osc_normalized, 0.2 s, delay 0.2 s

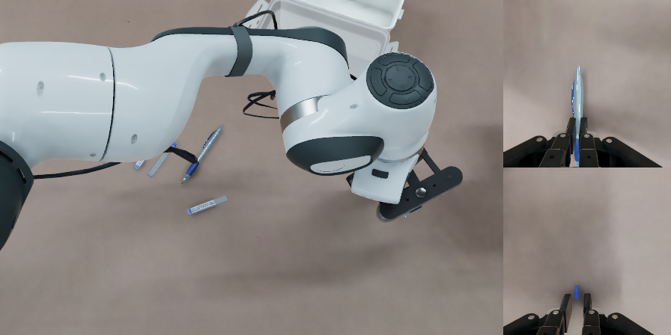R 438 -539 15, 0 -1 -100, 100 3 0, 17. L 349 -234 20, 10 -20 -97, -41 88 -23, 8. Camera 0 -3 799, 43 -1 -90, 0 -100 1

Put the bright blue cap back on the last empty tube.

[-0.001, 0.003, 0.003, 0.000, 0.000, 0.000, 0.61, 0.001, -0.001, 0.003, 0.000, 0.000, 0.000, 0.88]
